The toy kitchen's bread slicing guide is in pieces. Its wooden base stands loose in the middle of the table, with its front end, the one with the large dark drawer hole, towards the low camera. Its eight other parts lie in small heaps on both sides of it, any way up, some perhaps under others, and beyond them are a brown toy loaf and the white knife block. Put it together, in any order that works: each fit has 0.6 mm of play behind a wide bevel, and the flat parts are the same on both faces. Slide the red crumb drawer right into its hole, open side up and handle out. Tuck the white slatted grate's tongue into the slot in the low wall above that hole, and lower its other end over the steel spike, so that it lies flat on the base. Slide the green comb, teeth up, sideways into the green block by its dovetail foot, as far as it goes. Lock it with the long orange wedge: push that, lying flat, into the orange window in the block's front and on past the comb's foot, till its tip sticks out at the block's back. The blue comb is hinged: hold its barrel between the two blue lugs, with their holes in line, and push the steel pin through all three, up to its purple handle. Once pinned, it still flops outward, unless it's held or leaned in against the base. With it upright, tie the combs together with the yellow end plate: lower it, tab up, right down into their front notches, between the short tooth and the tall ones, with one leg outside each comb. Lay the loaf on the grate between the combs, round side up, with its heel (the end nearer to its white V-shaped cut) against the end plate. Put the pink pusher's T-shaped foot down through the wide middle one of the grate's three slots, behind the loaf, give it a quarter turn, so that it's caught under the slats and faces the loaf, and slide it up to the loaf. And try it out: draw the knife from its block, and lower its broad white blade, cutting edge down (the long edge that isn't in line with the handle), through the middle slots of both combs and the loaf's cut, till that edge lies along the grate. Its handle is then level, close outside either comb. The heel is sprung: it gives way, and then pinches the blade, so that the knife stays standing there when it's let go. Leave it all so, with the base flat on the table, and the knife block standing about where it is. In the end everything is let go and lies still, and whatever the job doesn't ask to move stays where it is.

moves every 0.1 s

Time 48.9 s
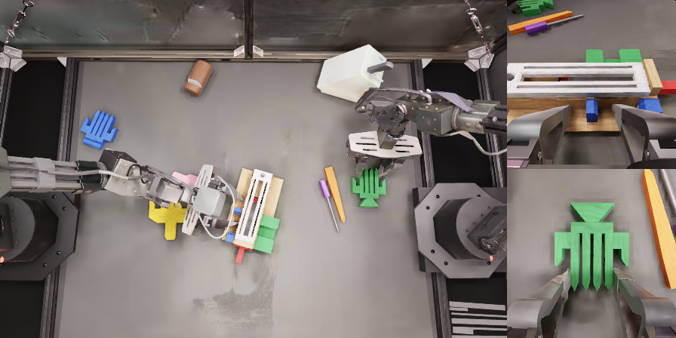C580 R572694282497593465400499504043 L497690259579557477528500596045

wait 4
R500492500
R500484500
R492466496505496504490
R484451492510491509490
R470447480515482517490
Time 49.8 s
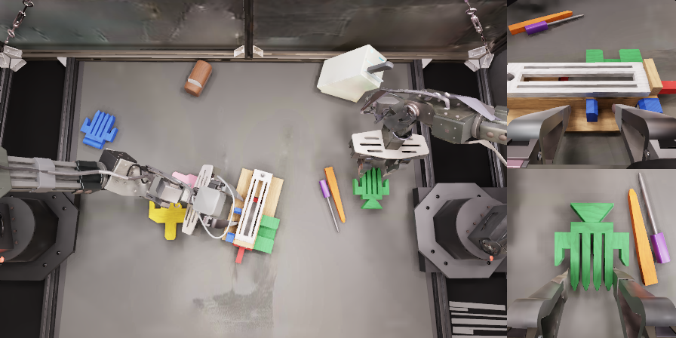C580 R568683280493595471400492497043 L497690259579557477528500596045

R461450470518476523490
R456461465519475528490
R458471463519476531490
R461481467519479533490
R463485470520481534490
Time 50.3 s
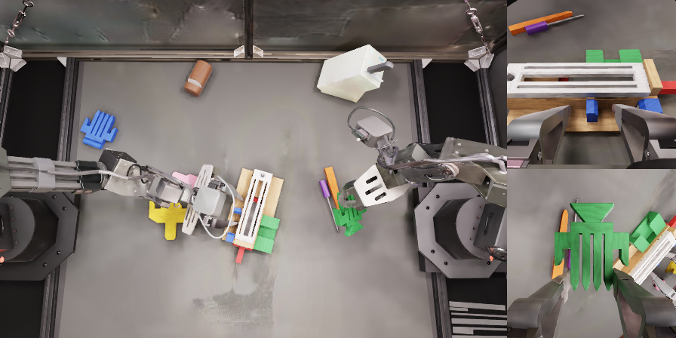C580 R548667266457590490422457455043 L497690259579557477528500596045

R466490474521484533490
R468492476522486532490
R472495479523487528490
R475498482524489525490
R477501484527491521490
